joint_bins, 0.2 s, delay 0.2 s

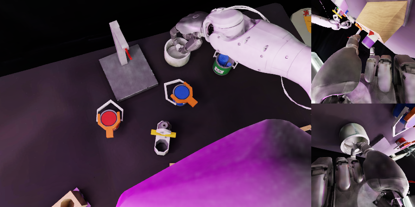R joints 72 -27 4 52 -97 10 1, 602 -126 55, -2 25 -97, -100 -8 0, 13, tips -38 -85 191, -36 -109 196, -24 -81 96, -2 -80 90, 17 -88 80. L joints -66 -25 123 114 -88 -15 29, 194 379 103, 60 -62 -50, 72 69 0, 52, tips -47 67 189, -47 134 195, -24 86 93, -4 87 86, 15 92 76. Camera 187 88 795, 31 -10 -94, -31 -95 0

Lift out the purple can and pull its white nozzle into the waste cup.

128 128 128 128 128 128 128 0 128 128 128 128 128 128 128 128 128 128 128 128 128 128 128 128 128 128 128 128 128 127 52 128 129 128 128 127 128 128 128 128 128 128 128 128 128 128
